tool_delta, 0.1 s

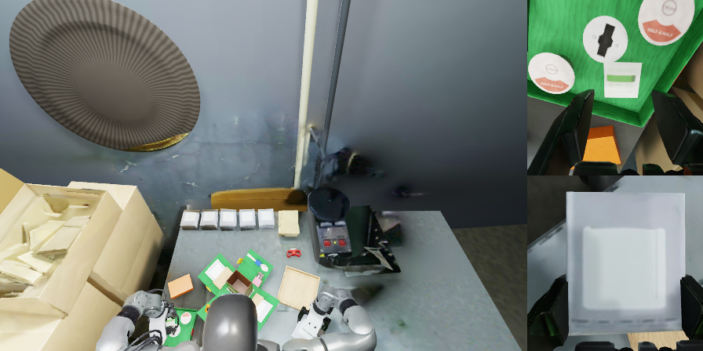R 173 1026 174, -29 87 -39, -81 -1 58, 69. L -346 1023 203, -1 100 -4, -97 -2 -24, 48. Camera 1071, 1 75 66, 100 -1 0

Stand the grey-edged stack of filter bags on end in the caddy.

R508508499486500520459 L500500500500500500501
